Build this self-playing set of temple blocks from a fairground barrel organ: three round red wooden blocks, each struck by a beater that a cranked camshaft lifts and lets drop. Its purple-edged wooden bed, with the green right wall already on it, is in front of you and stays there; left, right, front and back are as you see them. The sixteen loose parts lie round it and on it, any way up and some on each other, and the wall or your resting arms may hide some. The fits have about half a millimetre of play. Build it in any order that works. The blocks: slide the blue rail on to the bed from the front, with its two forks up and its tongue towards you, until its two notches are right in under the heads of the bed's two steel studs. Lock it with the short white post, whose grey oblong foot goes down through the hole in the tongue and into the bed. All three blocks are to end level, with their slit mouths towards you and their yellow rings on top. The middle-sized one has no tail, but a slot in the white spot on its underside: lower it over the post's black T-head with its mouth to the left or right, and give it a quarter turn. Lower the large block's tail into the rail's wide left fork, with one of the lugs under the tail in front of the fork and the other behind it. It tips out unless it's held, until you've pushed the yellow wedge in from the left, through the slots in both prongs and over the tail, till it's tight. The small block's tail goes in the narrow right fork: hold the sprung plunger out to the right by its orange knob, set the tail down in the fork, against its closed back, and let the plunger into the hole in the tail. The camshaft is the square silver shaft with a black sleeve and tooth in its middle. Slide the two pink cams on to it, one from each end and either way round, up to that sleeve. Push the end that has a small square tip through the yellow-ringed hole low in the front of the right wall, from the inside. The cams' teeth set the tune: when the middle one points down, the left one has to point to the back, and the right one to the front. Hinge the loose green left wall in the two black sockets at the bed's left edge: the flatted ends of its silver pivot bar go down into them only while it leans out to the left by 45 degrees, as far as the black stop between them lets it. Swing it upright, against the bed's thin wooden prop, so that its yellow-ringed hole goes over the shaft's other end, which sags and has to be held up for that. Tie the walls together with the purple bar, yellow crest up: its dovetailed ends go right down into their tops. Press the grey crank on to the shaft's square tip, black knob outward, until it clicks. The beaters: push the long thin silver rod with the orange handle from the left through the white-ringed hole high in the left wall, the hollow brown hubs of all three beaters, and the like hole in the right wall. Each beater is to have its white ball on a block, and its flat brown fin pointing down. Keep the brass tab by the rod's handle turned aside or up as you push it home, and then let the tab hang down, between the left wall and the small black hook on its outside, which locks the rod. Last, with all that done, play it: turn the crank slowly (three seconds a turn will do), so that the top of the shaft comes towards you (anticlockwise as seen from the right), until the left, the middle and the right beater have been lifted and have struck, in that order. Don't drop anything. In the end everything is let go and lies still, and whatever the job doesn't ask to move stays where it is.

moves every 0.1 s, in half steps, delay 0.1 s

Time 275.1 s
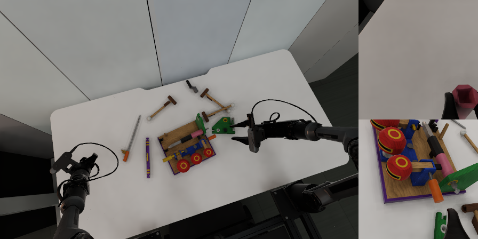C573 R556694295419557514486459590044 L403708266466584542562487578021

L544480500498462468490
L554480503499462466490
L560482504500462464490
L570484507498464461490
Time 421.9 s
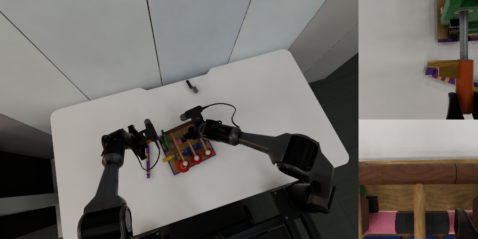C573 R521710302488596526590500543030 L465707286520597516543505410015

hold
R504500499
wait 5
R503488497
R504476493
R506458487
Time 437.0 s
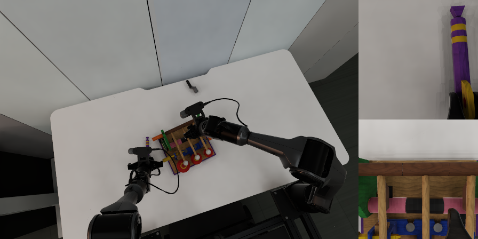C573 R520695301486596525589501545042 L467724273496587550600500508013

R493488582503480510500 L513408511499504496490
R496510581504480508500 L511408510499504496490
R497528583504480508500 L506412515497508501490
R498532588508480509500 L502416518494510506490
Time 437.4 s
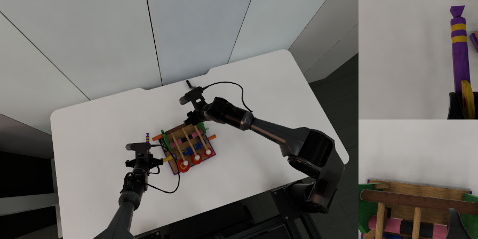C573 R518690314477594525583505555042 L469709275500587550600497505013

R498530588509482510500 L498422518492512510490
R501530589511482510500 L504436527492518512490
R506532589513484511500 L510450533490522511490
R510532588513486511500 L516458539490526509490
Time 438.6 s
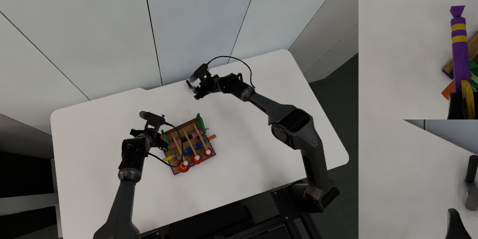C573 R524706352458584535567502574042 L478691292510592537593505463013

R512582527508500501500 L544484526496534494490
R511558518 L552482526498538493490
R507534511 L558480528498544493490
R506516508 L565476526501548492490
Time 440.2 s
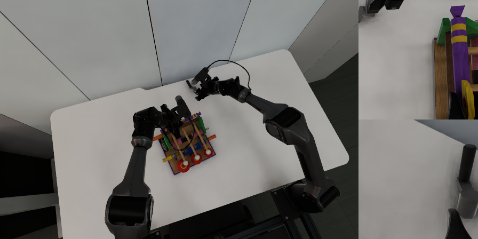C573 R526717356458582538566500575042 L504693305543588521545499411013

L507516498
L506514500501502496490
L507512498
L505508498
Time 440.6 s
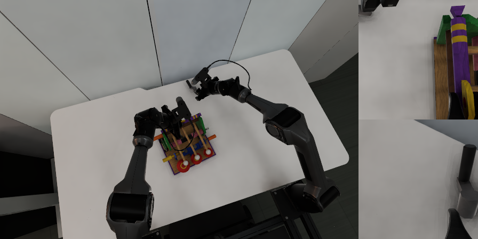C573 R526717356458582538566500575042 L504695305544588521544499410013

L504504499
hold
hold
hold
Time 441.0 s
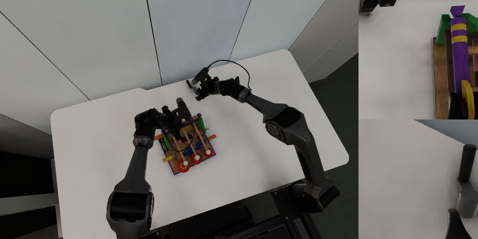C573 R526717356458582538566500575042 L504696304544587521544499410013

hold
hold
hold
hold
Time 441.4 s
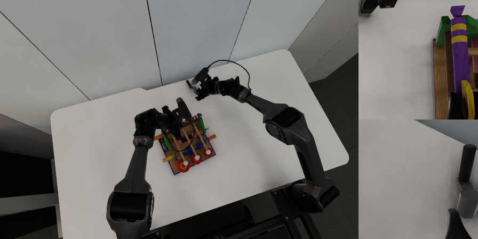C573 R526717356458582538566500575042 L505696305545587521544499410013

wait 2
L499502497
L501506498
L498508499
L498512499
L498514499
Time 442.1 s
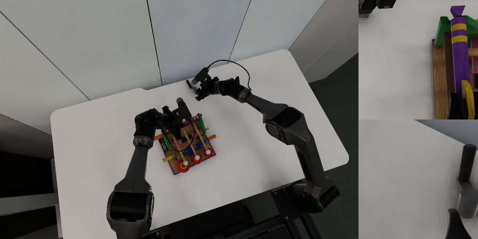C573 R526717356458582538566500575042 L505697304545587520543499410013

L497514501
L497514501
L497514501
L497518501
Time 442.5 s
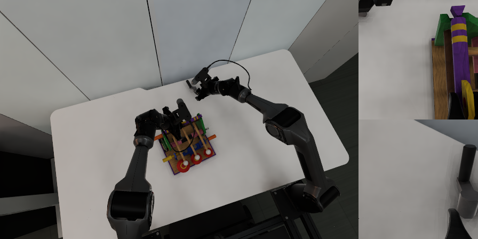C573 R525717356458582538566500575042 L505698304545587520543499410013

L497524501
L500522500
L500524500
L502526501
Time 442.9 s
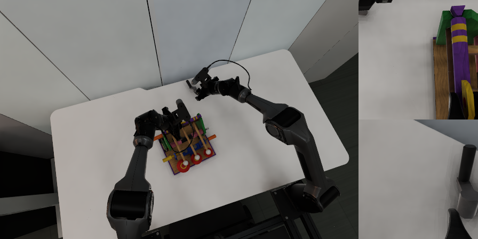C573 R525717356458582538566500575042 L505699304545587521543499410013

L503524499
L503516499
L503514499
L503512499
L503512499
L503514499
L503514499
L503512499
L500500500
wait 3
L500502500500500500524
L500502500500500500524
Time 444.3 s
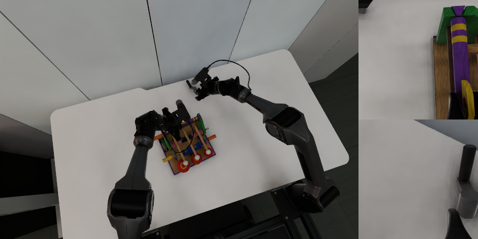C573 R525717356458582538566500575042 L505701305545587521544499410015

L500500500500500500518
hold
hold
hold
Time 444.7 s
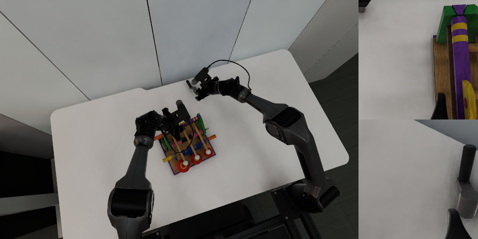C573 R525717356458582538566500575042 L505702304545587521544499410035

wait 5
R497504501
R496510505500502500500
R494512504
R494514504500504500500
R496514507
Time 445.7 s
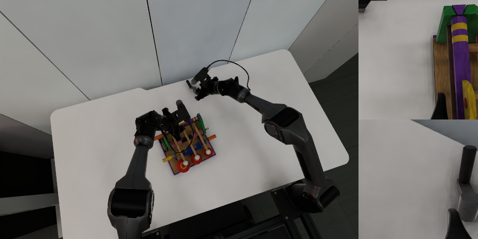C573 R525718357458582538567500574042 L505702304545587521544499410035

R496512507501504498500
R494512506
R492514506
R490514503
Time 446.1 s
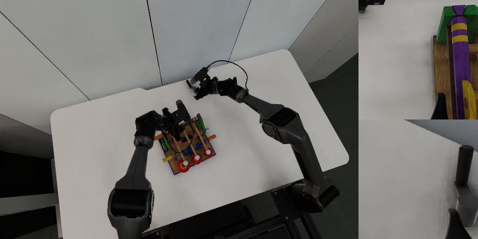C573 R525720359459582540569500572042 L505701305545587521544499410035

R489514502
R489514502
R489514501
R489514501
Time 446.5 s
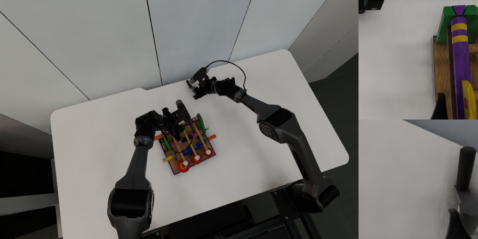C573 R524723360459582540569500572042 L505701305545587521544499410035

R487514500
R487514500
R490510499
R493504496
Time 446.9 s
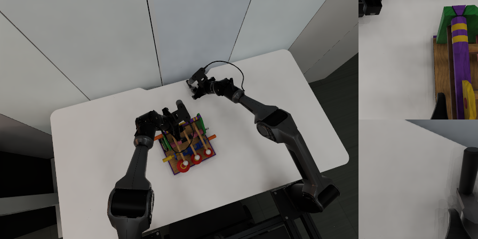C573 R523725361459582540569500572042 L505701305545587521544499410035

R495500496
R495500496
R495500496
R496500494
R496500494
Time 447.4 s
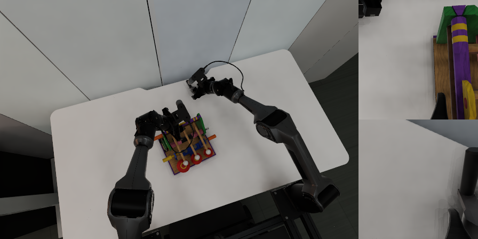C573 R523725361459582540569500572042 L505701305545587521544499410035

R497500497
hold
hold
hold
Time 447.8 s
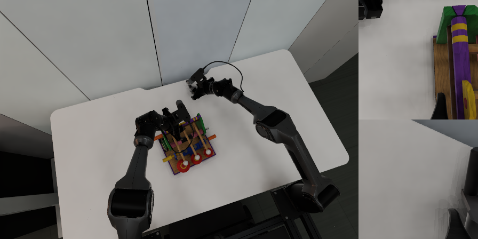C573 R522725361459582539569499573042 L505701305545587521544499410035

R500500500502500501460
R500500500502500501460
R500500500500500500473
R500500500500500500482
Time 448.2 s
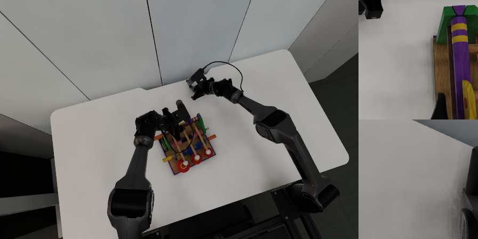C573 R522725361459582539569499573020 L505701305545587521544499410035

R500500500500500500482
R500500500500500500482
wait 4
R500488500 L495488496
R500478500 L488476492
R501460498 L472460484
R501442498 L455452476
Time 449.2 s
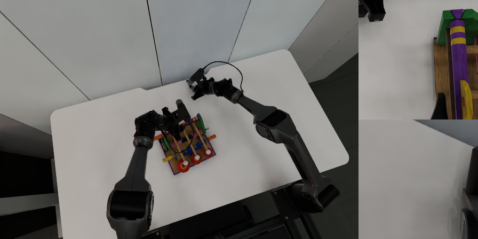C573 R522725360460583539569499573020 L504699304546586522544500410035

R499444496497504503490 L436458464503498499500
R498454493492510506490 L429468455505498498500
R499468489490512505490 L429476453505498498500
R501472484485516507490 L435488448506496496500
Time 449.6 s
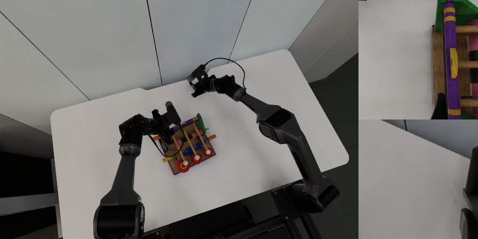C573 R522718360459583539571502570020 L494691299546585524545501411035

R501470479483520507490 L438498445504494495500
R501466479480522508490 L443504445504494495500
R501462479480522508490 L457526447496494494500
R503462480480522508490 L467546447489496494500
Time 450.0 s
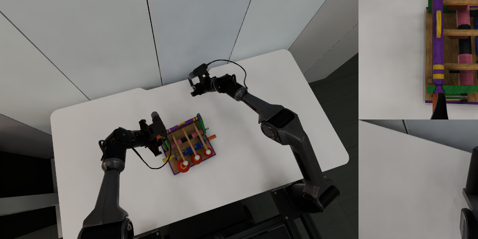C573 R523715357461585535578511562020 L485691289548584526548500412035

R503462478480524508490 L476560447485496495500
R504462476480524508490 L485568446481498494465
R504464476480524508490 L491574446480498491465
R504464476481524506490 L496580444476498490479
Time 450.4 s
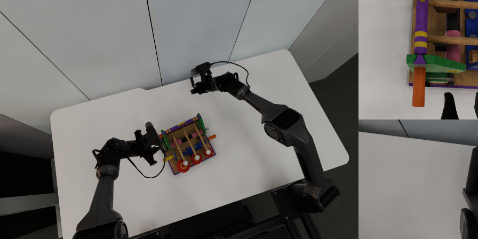C573 R523710354462587531585520549020 L481699280550584521549492413012

R502472482485516506490 L499560460482498492500
R502472482486516504490 L500556458481498494500
R505472479486518504490 L502558450480496491500
R506468475481522506490 L504568438476496490500
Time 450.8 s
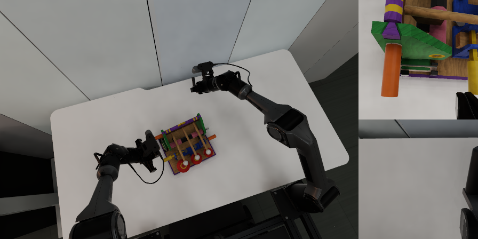C573 R524706351463589528589525538020 L481708272553584513550481415000

R505472480486518504490 L503554453482498492500
R506466477484522505490 L501532473489500496500
R507460468479528506490 L499516489
R512456460475534506490 L502510494
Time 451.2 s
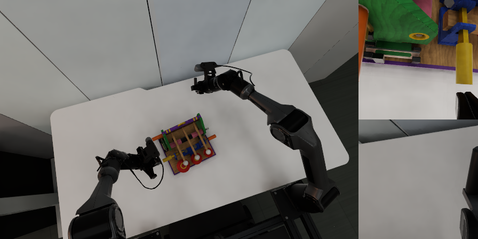C573 R525702347464590524592530524020 L481714266556583506550473418000

R514452458473536506490 L502510494
R517452457471538505490 L500510494
R517454455471538505490 L500510494
R518456453472538503490 L501508496
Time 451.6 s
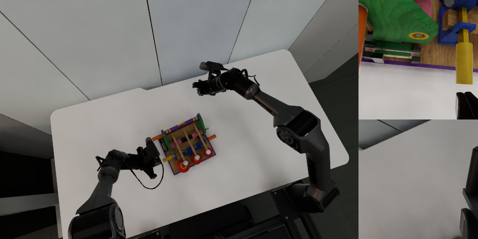C573 R527696341467592518594534499020 L481714266556582506550472418000

R519456451472540503490 L501504496
R519458450472540501490 L501502498
R519458450472540501490
R519468450472540501490
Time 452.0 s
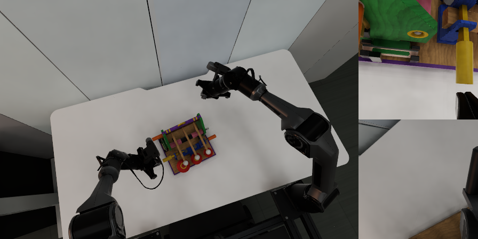C573 R530689334469594512591533473020 L481715265556582505550471418000

R521476450473540499490
R519500450471540499490
R517518451471540499490
R514544454473538499490
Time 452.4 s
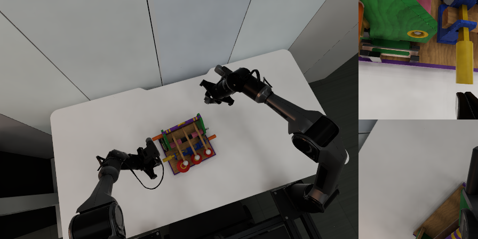C573 R533687327472596505582526449020 L481715265556582505550471418000

R510562457475538500490
R503550472483528501490
R503552473483528501490
R506562470481530500490
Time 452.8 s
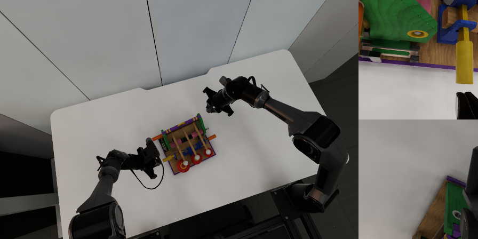C573 R536695320475597498571518432020 L481715265556582505550471418000

R506562470484528499490
R512568466482530496490
R512566466484528497490
R513562467484526497490
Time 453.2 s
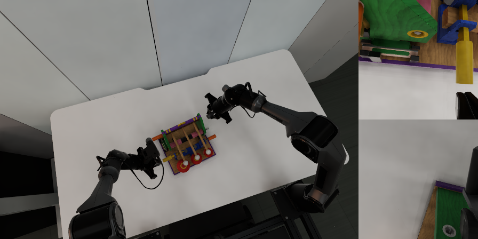C573 R538704316476597495560511421020 L481715265556582505550471418000

R508544477488518498490
R507536479490516499490
R506532481490516499490
R509532480491516497490
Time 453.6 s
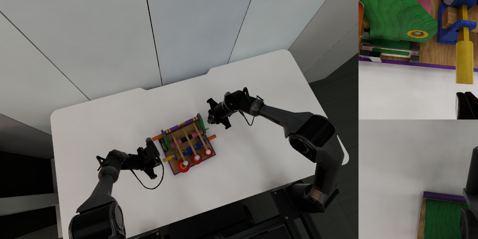C573 R540711312476597492552506415020 L481715265556582505550471418000

R509530480491514497490
R506528481492512497490
R506524483492510497490
R505524485492510497490
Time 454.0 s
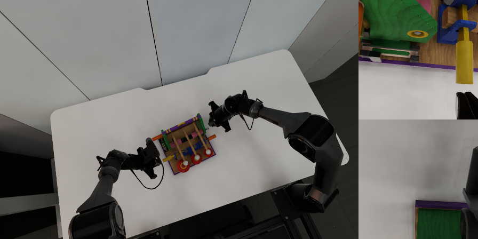C573 R541714310477597491547503412020 L481715265556582505550471418000

R505524485492510497490
R505522485492510497490
R504518489494506498490
R503512491496504501490
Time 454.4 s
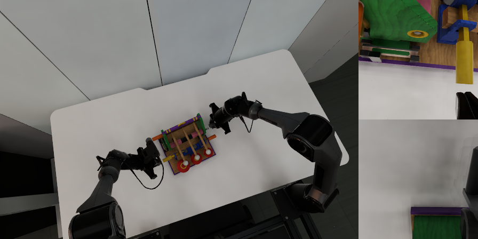C573 R542716308478597490543501410020 L481715265556582505550471418000

R501510492
R501510492
R502506494
R502506494
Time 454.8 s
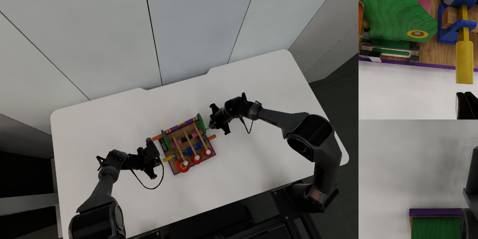C573 R542717308478597490542500409020 L481715265556582505550471418000

R501506496
R501506498
R503504499
hold
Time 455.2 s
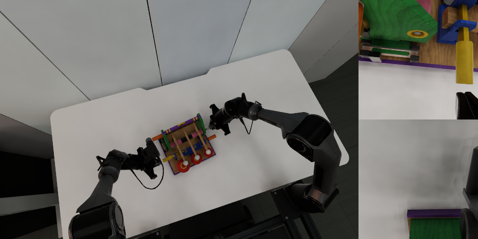C573 R542718307477597489542499409020 L481715265556582505550471418000

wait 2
R498500499
R495500496
R493500496
R491500495499498502490
R487500494
R485500493
R484498492
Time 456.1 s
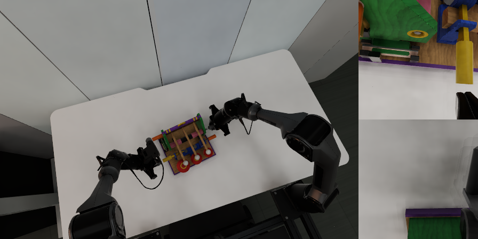C573 R541718306477597488542499409020 L481715265556582505550471418000

R481496494
R479496495
R475496494
R479496495
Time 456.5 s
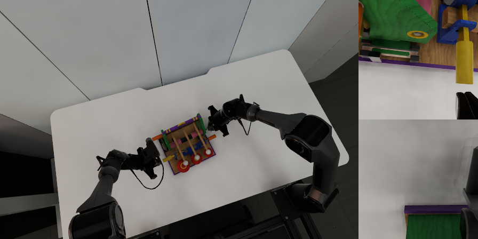C573 R540718306477597488543499409020 L481715265556582505550471418000

R479498493
R481498494
R479498493
R477498492
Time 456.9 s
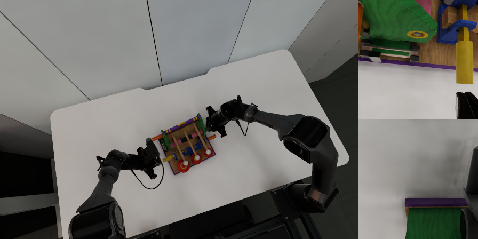C573 R537718305476597489542500409020 L481715265556582505550471418000

R475498492
R477498492
R483498494
R489498496
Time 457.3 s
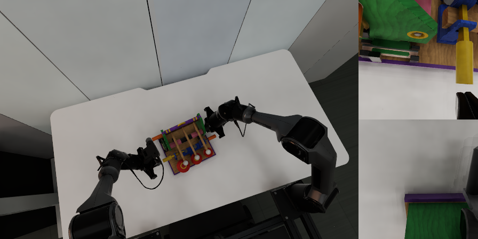C573 R536718304477597489542500409020 L481715265556582505550471418000

R489498496
R489498496
R489498496
R489498496
R491498497
R491498497
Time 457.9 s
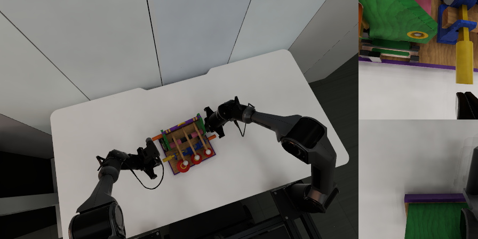C573 R536718304477597489542499409020 L481715265556582505550471418000

R491500495
R496500499
R502500501500500500490
R503500499
R503500499500500500524
R503500499500500500524
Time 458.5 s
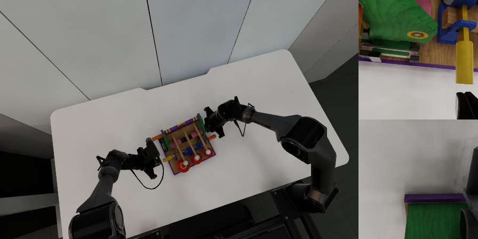C573 R536718304478597488543499410022 L481715265556582505550471418000

R502500501500500500518
R507500504
R510500508
R508500507
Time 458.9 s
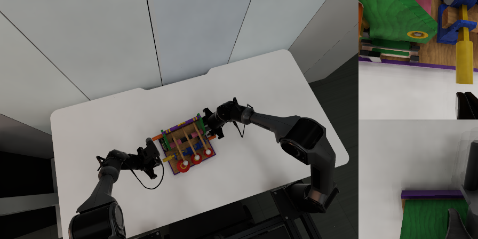C573 R535718303478597488544499410042 L481715265556582505550471418000

R506500506
R507500504
R505500504
hold
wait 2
